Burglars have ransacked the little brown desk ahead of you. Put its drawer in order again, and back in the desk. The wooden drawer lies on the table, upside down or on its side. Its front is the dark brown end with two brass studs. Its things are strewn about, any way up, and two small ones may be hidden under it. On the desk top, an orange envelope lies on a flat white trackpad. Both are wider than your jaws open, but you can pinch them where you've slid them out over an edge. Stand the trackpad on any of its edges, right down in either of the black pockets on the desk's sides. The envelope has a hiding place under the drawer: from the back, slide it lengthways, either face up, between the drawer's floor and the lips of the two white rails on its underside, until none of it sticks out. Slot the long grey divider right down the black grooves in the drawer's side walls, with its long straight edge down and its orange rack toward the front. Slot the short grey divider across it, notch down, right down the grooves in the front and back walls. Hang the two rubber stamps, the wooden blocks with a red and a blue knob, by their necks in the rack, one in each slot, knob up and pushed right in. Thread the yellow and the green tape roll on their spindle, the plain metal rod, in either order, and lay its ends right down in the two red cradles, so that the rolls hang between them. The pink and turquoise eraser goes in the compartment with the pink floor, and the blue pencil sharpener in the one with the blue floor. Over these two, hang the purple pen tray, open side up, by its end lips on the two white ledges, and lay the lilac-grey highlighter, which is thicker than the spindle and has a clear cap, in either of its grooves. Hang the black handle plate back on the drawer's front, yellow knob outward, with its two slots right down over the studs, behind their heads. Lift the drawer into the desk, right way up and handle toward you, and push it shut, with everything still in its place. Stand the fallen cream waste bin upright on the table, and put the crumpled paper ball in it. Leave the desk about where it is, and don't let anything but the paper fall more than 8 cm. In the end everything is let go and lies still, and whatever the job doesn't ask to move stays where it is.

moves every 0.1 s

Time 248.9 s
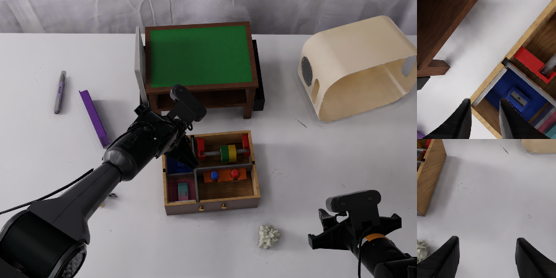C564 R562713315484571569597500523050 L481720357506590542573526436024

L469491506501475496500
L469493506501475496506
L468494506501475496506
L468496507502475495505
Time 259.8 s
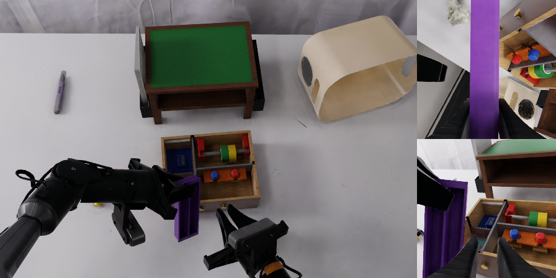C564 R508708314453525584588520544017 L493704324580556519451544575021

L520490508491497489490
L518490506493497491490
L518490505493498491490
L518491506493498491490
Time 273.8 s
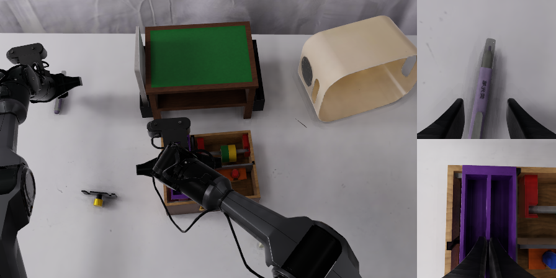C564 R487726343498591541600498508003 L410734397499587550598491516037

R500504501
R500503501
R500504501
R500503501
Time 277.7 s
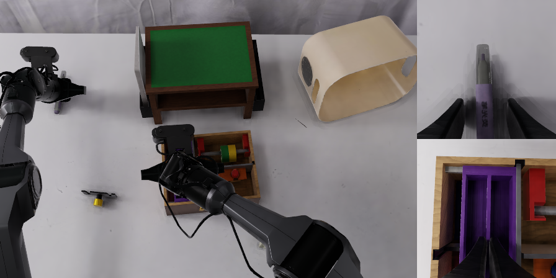C564 R488732344496591542600500509003 L409743402500587550600501497037

hold
hold
hold
hold
hold
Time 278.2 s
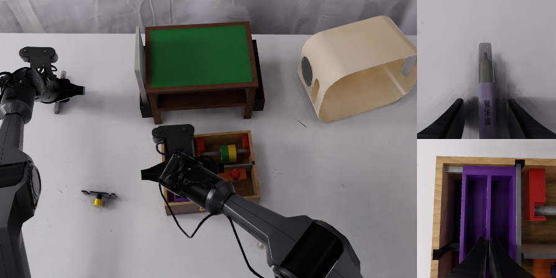C564 R488732344496591542600500509003 L409743402500587550600501497037

L501499500500500499463
L501499500500500499463
L500499500500500500479
L500499500500500500488
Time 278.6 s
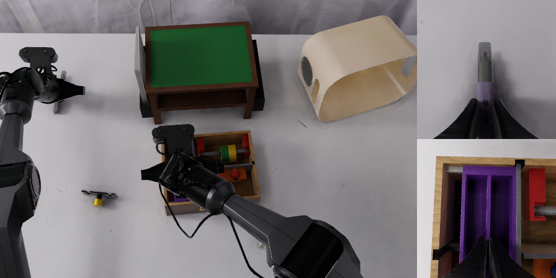C564 R488732344496591542600500509003 L409743402501587549600500497013

L500499501500500500488
L500499501500500500488
hold
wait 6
R500500500500500500514 L500491499
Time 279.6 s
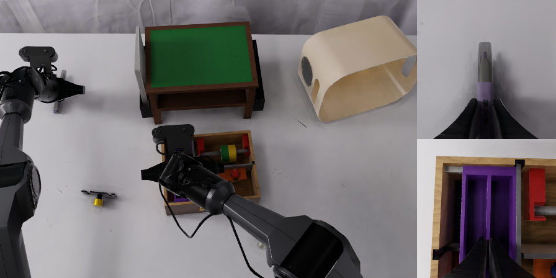C564 R488732344497591542600500509004 L409743402501587549600500497013

R500500500500500500509 L499483499
R499500500500500500505 L499475498
R497495502 L499468498
R497489499 L503465488
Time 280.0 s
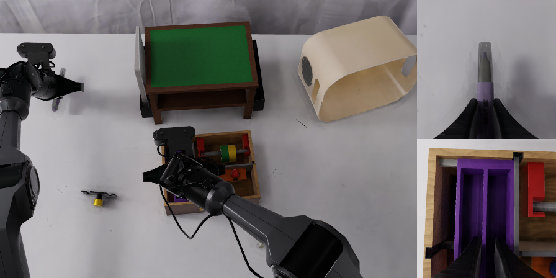C564 R489734343498591541600498509012 L409738401502588548600499496013

R497483496 L508465477
R497481494 L510472474
R499474492 L515477473
R501470489502499503500 L519480472503499501490
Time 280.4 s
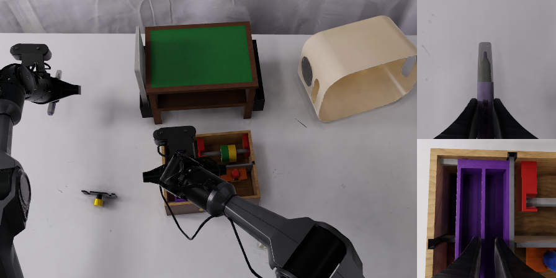C564 R489730342499591541600498508012 L412729391502588548600499498013

R504469488502499503500 L523481470
R516476486502500502500 L527481470503499501490
R527482485503500502500 L528482470
R534487485504500502500 L528483470502498500490
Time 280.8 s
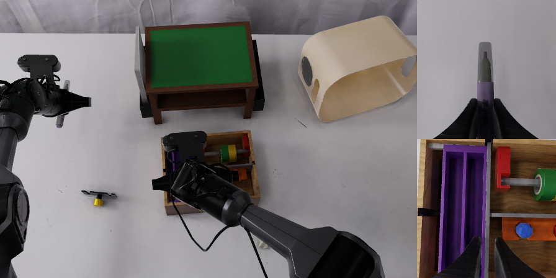C564 R497725335499591541600496509012 L420724381501587549600500499013

R536487489505500503500 L529485471
R536486492506500504500 L530487471
R536485492506500504500 L531487471502499501490
R537485495507500504505 L532488472
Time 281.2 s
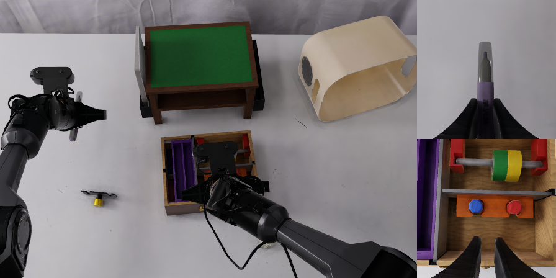C564 R511723330499590544600496509013 L430720370500588548600500501013

R538485497507500504505 L533489472502498500490
R538486499507500504500 L533490473
R537486505507499504500 L534492473
R537485511507499503500 L534493473502498500490
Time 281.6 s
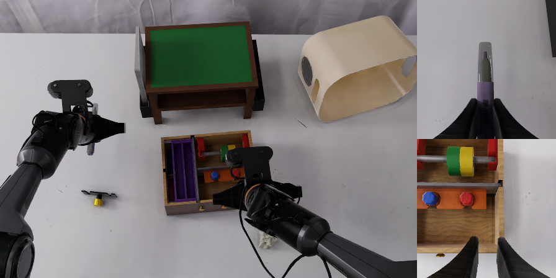C564 R525720329498587549600498508016 L441718361499587548600500503013

R536485514507499503500 L535493473
R534485521508498502506 L536494474
R531485527508498502506 L536496475501498500490
R529484531508498502500 L535498474
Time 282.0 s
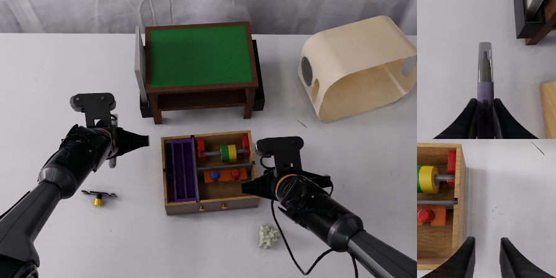C564 R538718336498585553600498507022 L453716353498587550600500504013

R517487522507498502500 L535500474
R506489512505498503500 L536502475500498501490
R498491506503498503500 L536503476
R497492504503499502500 L537505479500497501490
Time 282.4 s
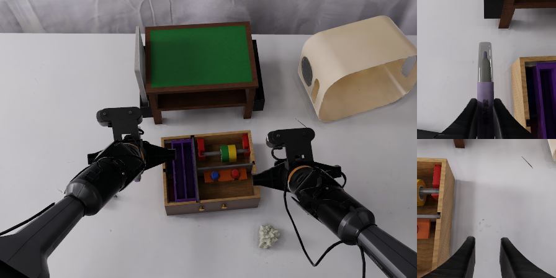C564 R541717339497583555600498509022 L465716347497587550600500506013

R497492504503500502500 L536508482
R496492504503500503500 L533510486
R497492503503499502500 L524508491
R497494503 L519509498500499500490
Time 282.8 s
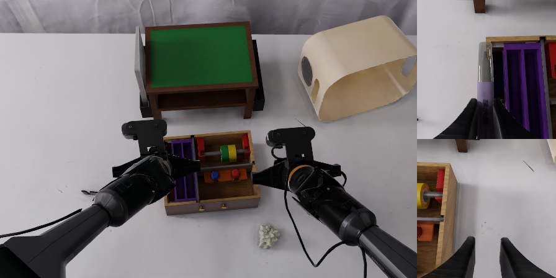C564 R541716339495582557600499509022 L477719342496587550600500508013

R499497502 L515510502
L514512504
L513511504
L511508504
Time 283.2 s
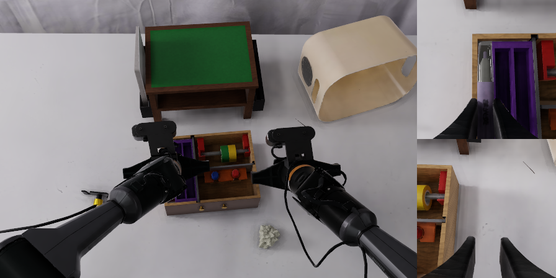C564 R540715340495582557600499510022 L480722343495587549600500510013

L510506503
L510506503
L510506503
L510506503501500500490
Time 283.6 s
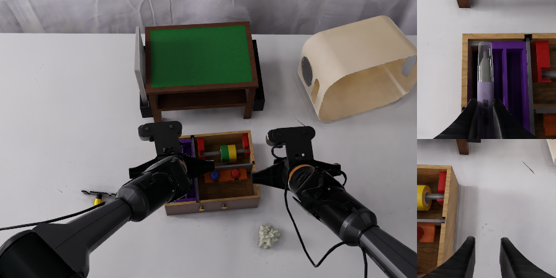C564 R540715340495582557600499510022 L483724344495587549600500510013

L508504502
L506503501
L504501500
L503501500
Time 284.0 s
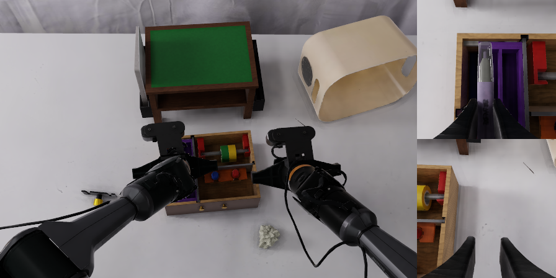C564 R540715340495582557600499510022 L484725344495587549599500511013

L503501500
L503501500
L502500500
hold
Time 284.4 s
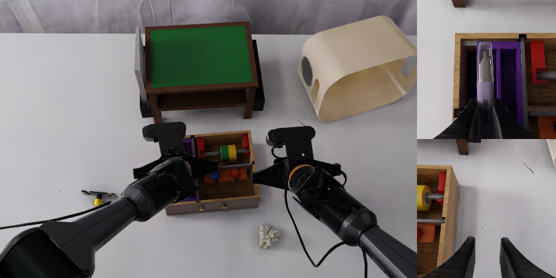C564 R540715340495582557600499510022 L484725344494587549599501510013

hold
hold
L501503499
L502506499500501500490
L501508498
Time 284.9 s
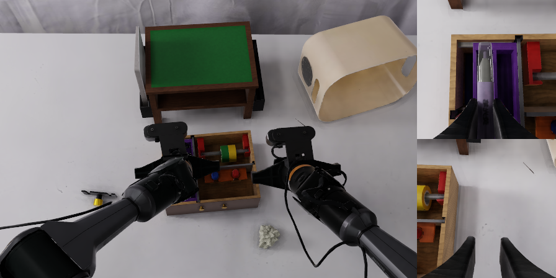C564 R540715340495582557600499510022 L485725345496586550600500509013

L500510497
L499511496499501500490
L499511496
L498508496
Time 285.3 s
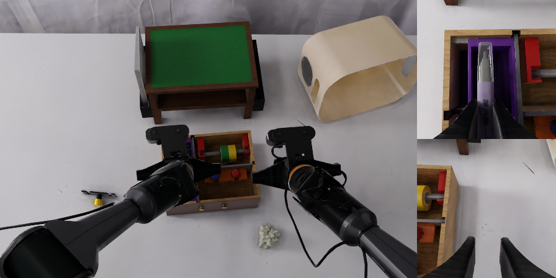C564 R540715340495582557600499510022 L486727344497586551600499508013

L497506497
L497504497
L497504497
L497504497
L497504497
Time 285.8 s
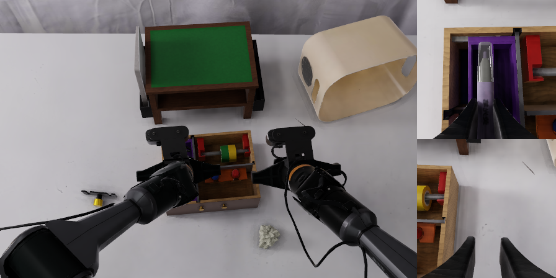C564 R540715340495582558600499510022 L486728344497586551600499508013

L498503498
L498502499
hold
hold
L499500499500500500514
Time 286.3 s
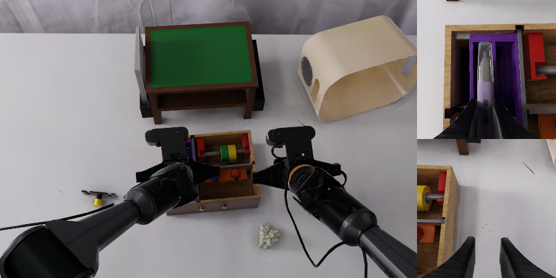C564 R540715340495582558600499510022 L486729344496586550600499508013

L499500499500500501508
hold
hold
hold
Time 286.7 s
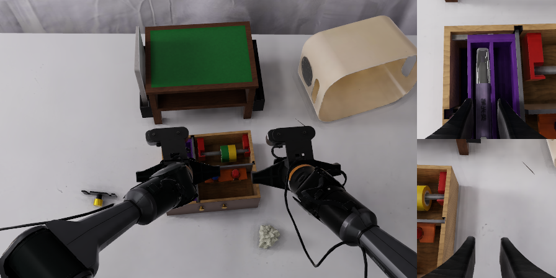C564 R540715340495582558600499510022 L486729344497586550600499508021

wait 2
R488508500 L499492500
R475517500 L499484500
R473519499 L498481500
R469523498 L499468499
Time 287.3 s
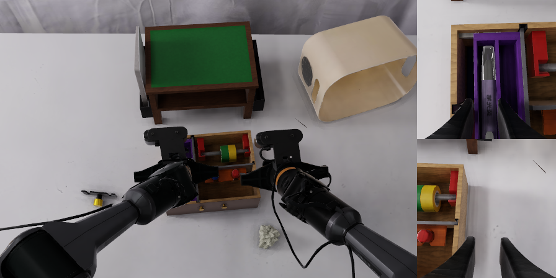C564 R534719340495581558600499509022 L484727343495587549600502508021

R468525498499500501500 L500457498502500498500
R472522498 L500458498503500498500
R482515498 L493468490505499498500
R492508498 L487479483507499498500
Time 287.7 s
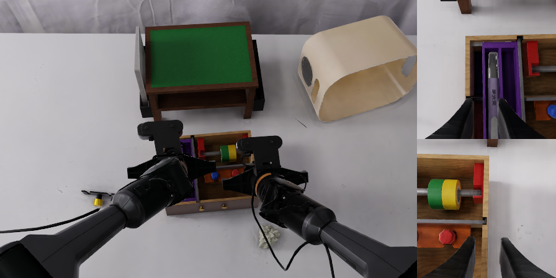C564 R527724340494581558600500509022 L482717340494586551600502509021

R497504499 L489488486506499499500
R498504498 L494500493505500499500
R498504498 L499508498504501498500
R498505498 L500512499504501498500
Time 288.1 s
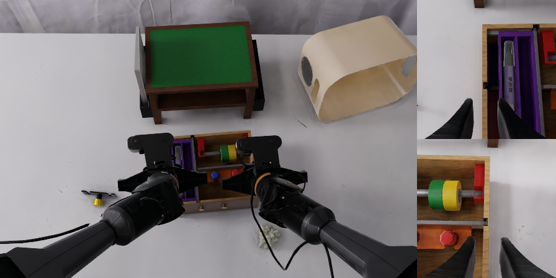C564 R527724340494581558600500509022 L478718336492584554599502510021

R499504498 L501510500503501498500
R500502498 L502508500503501498500
R500501499 L503507501502501498500
L503507501
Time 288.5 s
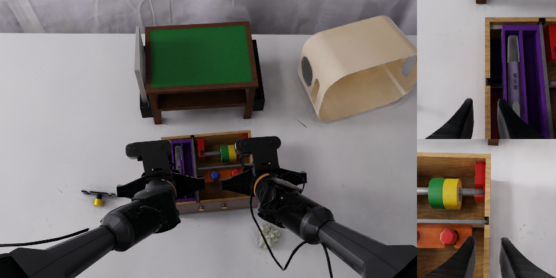C564 R527725340495581558600500509022 L478722335493583556599501510021

L502508501
L502508500
L502508500
L502505501
